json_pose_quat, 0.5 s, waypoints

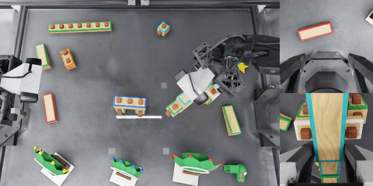R 88 -203 130, 4 -7 -100, 78 62 -1, 31. L -1 276 213, -1 -13 -99, -100 0 1, 56. Camera -156 -1 806, 29 0 -96, 0 -100 0
{"right": {"position": [0.088, -0.203, 0.130], "rotation": [0.033, 0.433, 0.900, -0.021], "gripper": 0.031}, "left": {"position": [-0.001, 0.276, 0.213], "rotation": [0.050, 0.704, -0.707, 0.043], "gripper": 0.056}}

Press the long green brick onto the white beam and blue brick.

{"right": {"position": [0.096, -0.192, 0.123], "rotation": [0.030, 0.429, 0.903, -0.014], "gripper": 0.000}, "left": {"gripper": 0.057}}
